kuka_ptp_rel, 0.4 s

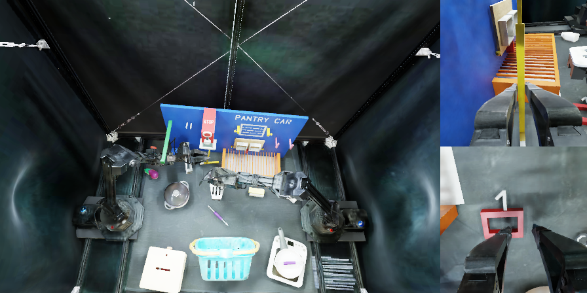R joints -16 41 -23 0 75 168, 137 29 27, -1 -8 -100, -100 6 1, 23. L joints 54 23 42 49 -68 -15, 277 79 113, 16 -98 -9, -99 -15 -5, 7. Camera -231 66 1244, 45 -4 -89, 1 -100 5

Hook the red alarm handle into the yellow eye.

R: PTP_REL {A1 -0.04, A2 0.22, A3 1.29, A4 -0.21, A5 -2.39, A6 0.06}
R: GRIP(23.6)
L: GRIP(0.0)
